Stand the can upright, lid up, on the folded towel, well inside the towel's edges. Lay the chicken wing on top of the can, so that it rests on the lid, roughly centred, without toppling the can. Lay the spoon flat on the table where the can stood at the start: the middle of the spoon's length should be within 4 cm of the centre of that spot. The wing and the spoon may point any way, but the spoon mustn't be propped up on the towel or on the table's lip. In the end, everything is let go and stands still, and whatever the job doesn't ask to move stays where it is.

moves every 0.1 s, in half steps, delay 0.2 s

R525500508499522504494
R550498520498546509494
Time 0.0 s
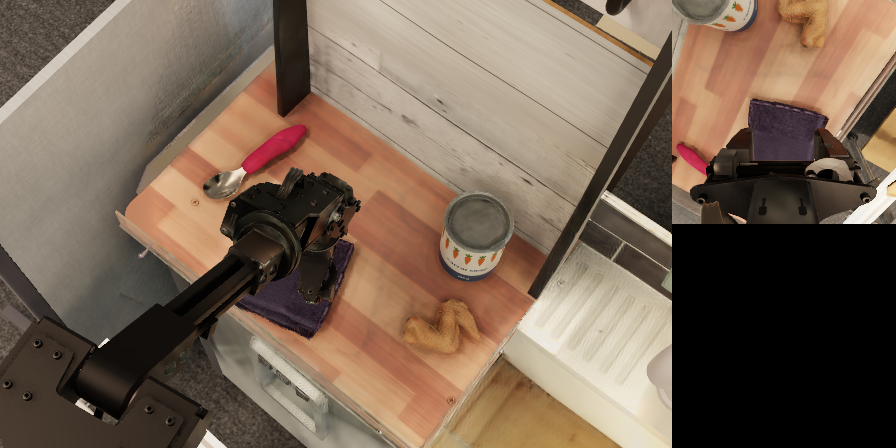C565 R491698334505599515479516403051

R567502522495570512485
R574500523495584512488
R571500521493588512488
R569498522492588510493
R570500524492586508500
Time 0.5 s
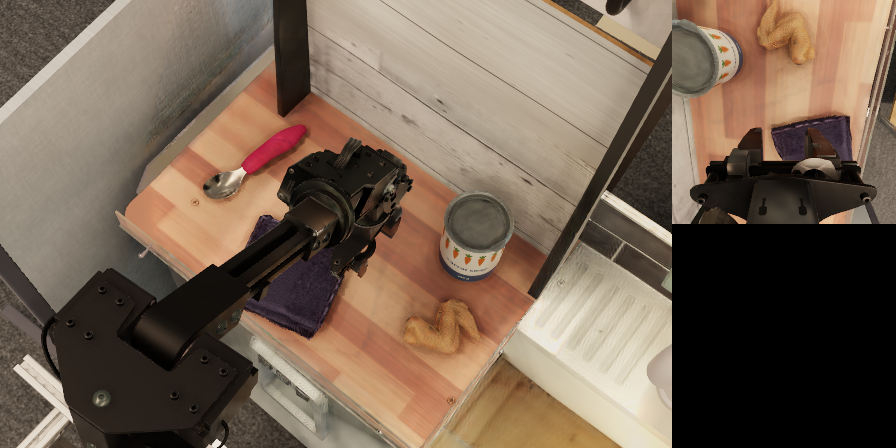C565 R502699338502600508434508425034

R570502524491582506500
R563504521495560503500
R553504515496540501500
R535506510498522500500
R524510506500510500500
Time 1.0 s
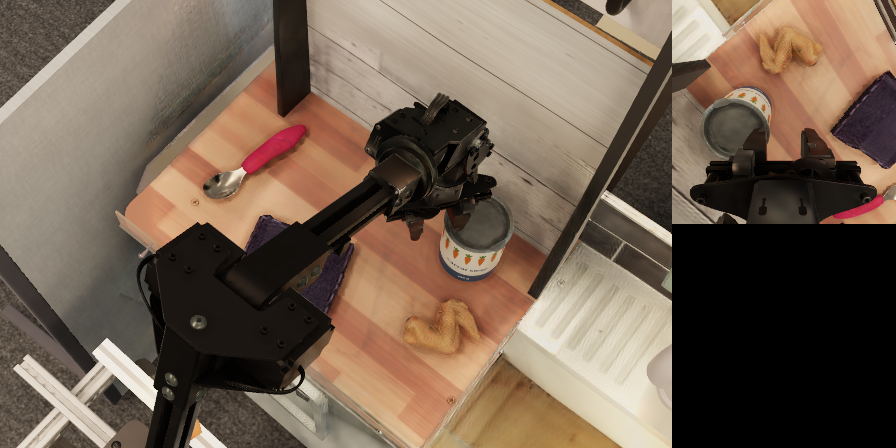C565 R517699344500600500402500479029

R513506503
R508500500
R508498498
R508498498
R506496499
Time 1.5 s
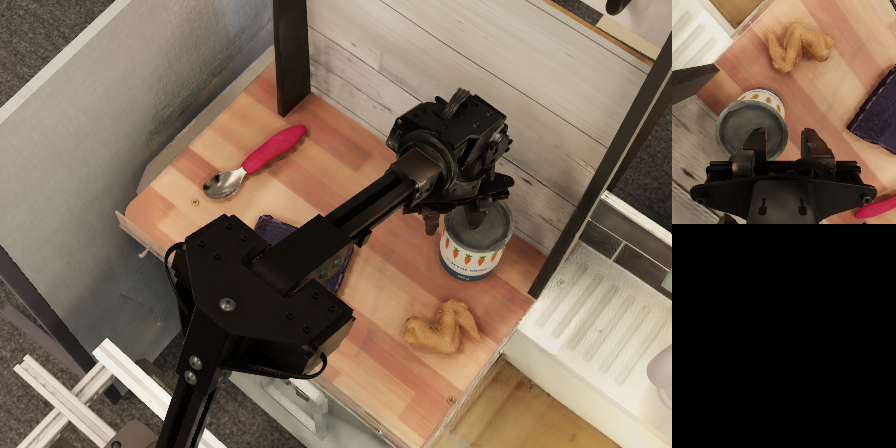C565 R520701345499600499401499484029

R506496499
R506498499
R504498499
hold
hold
hold
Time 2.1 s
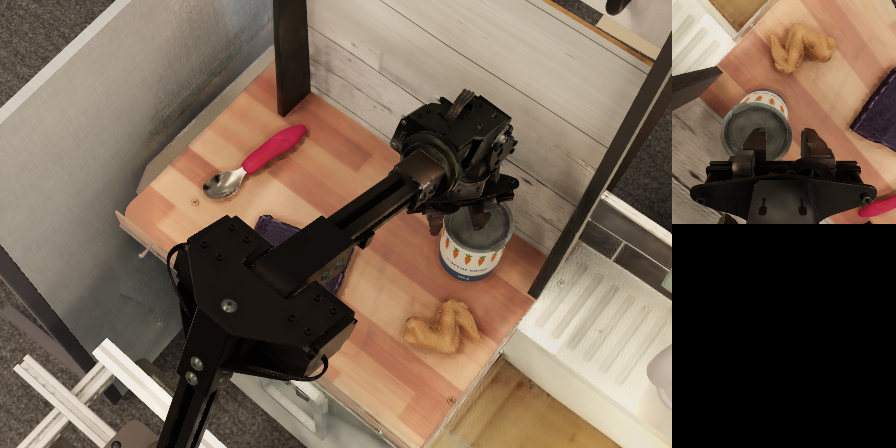C565 R521701345500600499401500486029

R494510501
R486520501
R488524501
R492528500
R494524501
R494516501
R497510503500498500472
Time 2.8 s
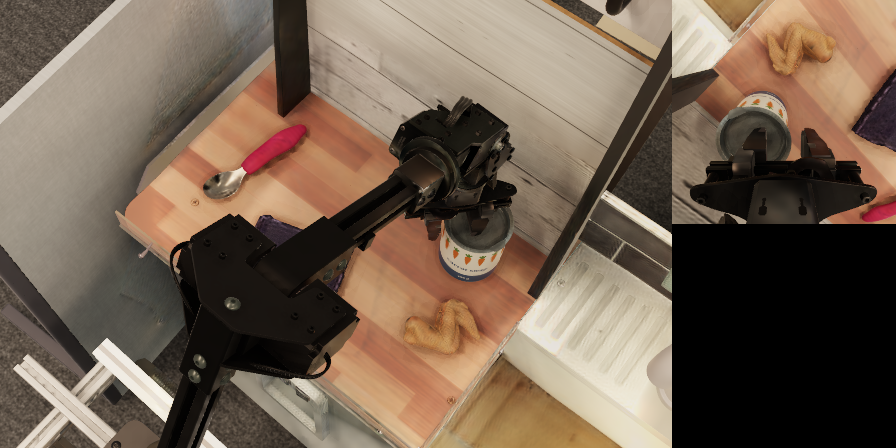C565 R520704344500600499401500488029

R494508501500498500472
R497504503502498500485
R495504503500498500493
R496504501500498500493
R494504501500498500493
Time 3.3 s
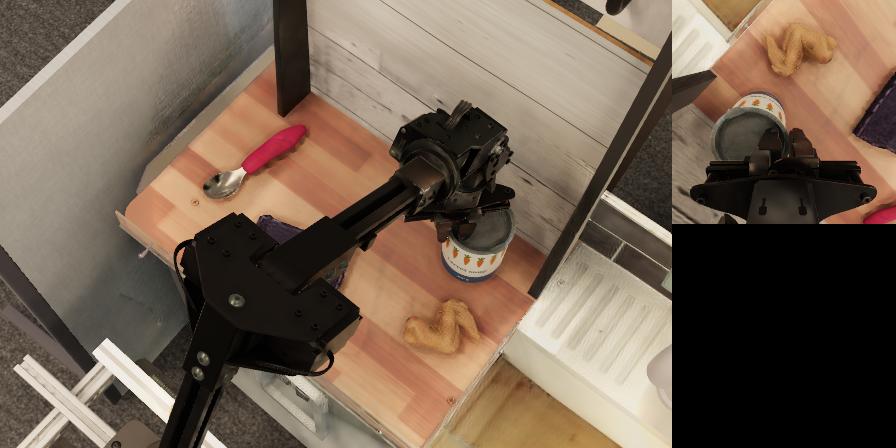C565 R520705344499600499401499488009

R499482502
R500460506
R500450506
R501448506
R503460505
R503478503
R500486502
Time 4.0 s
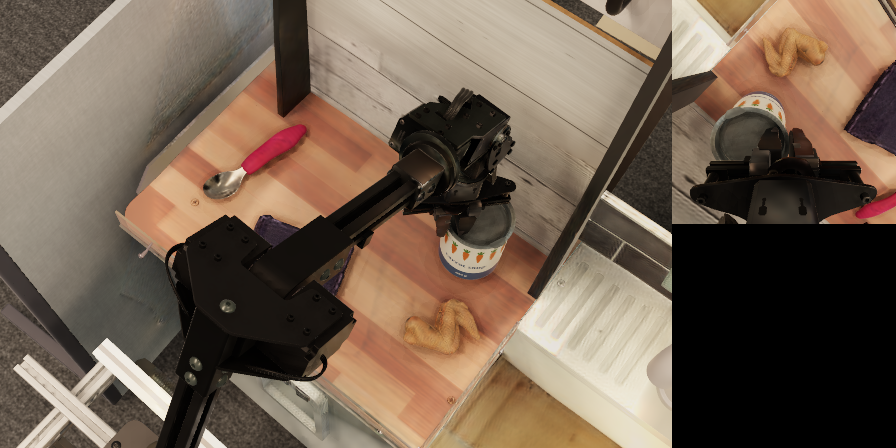C565 R520700344498600498401498487009

R500488502
R501488504
R500490502
R500492502
hold
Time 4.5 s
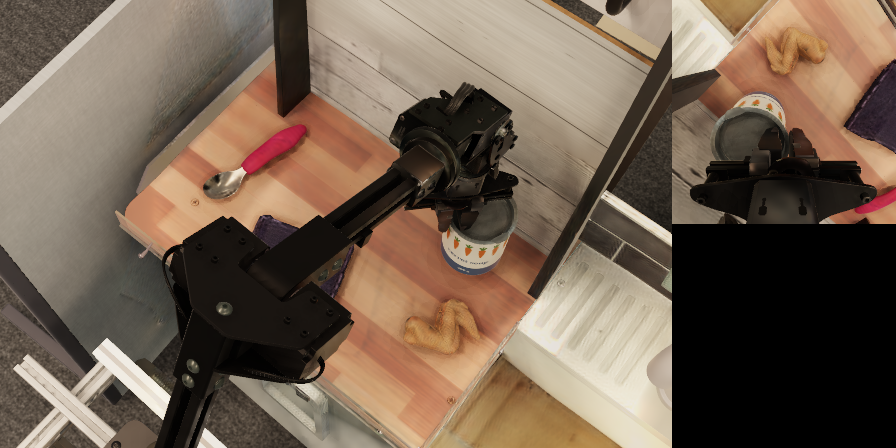C565 R520698344498600498401498487009

hold
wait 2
R476504494500494500493
R454506489500488500493
R421504481500472500493
R402502479502460500493
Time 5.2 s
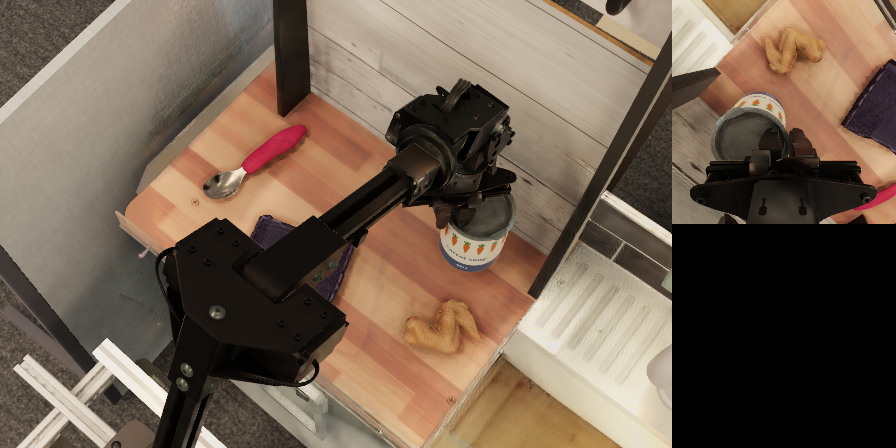C565 R518697344499600498401498486009

R390498474502452500493
R388498474501446498493
R397500476500452500493
R406502480500458500493
R421506483502470500493
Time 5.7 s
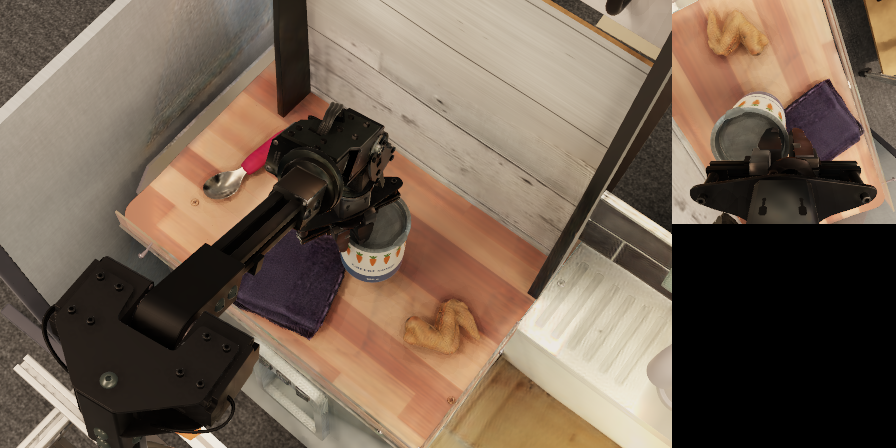C565 R493697339499600498413498451009

R432508484501476498493
R453520487501488498493
R471530491
R487530491
R497524495
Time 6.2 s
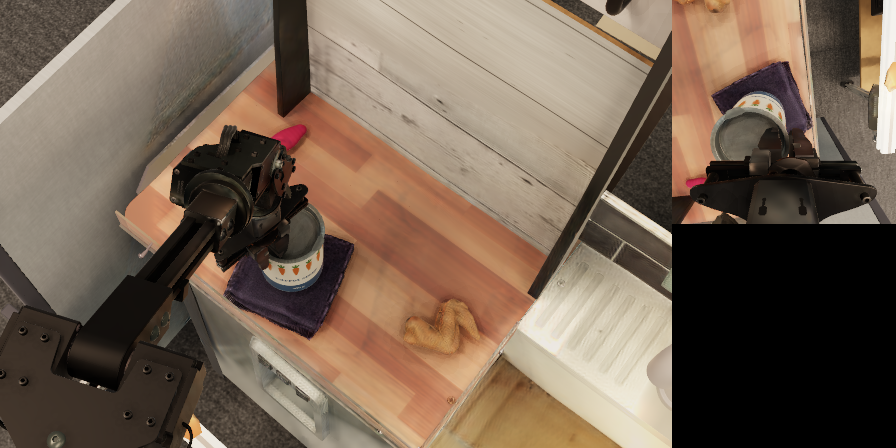C565 R477698335499600499426499433008

R501516496498500500515
R501512496498500500515
R501508496498500500511
R501508496
R501508496
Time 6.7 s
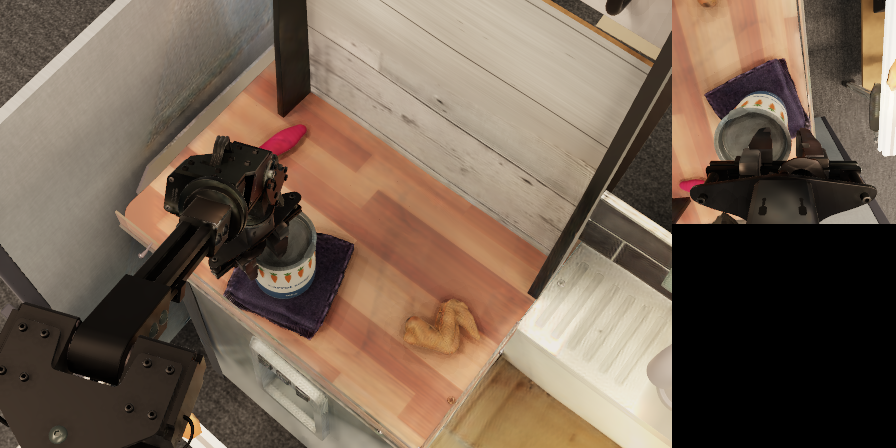C565 R476700335500600500426500433021

R501508496
R501506496
R501504498
hold
hold
hold
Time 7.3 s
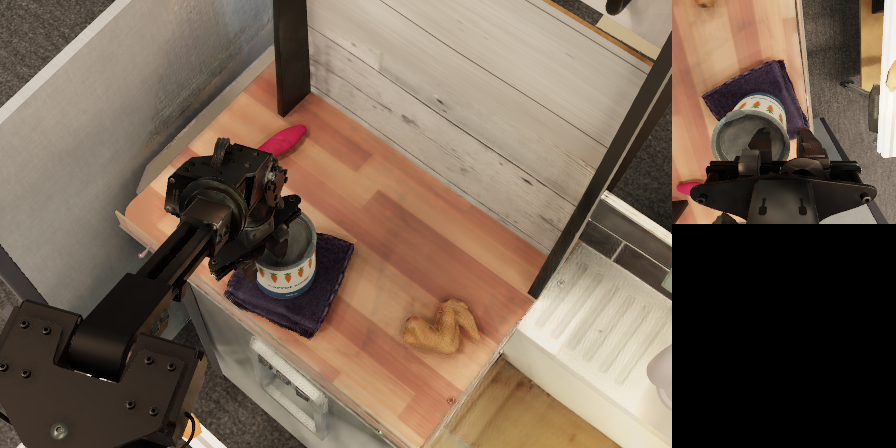C565 R476701335499600499426499433022

hold
R504472501
R509442502
R547456488502482500509
R588482480506466499509
R610518470502462500515
R614538471502454500510
R607548475500458500506
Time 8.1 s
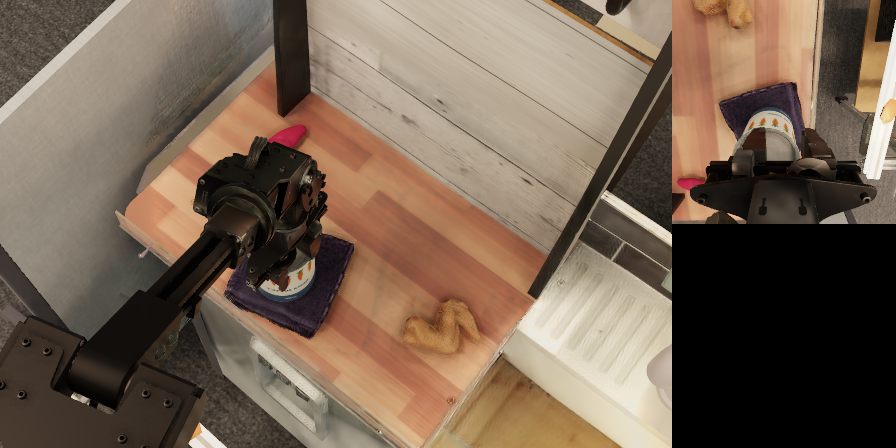C565 R486697331499600498441498419032

R598544473500464500500
R581538480502472500500
R572536482502482500500
R549532490501492498500
R533530492
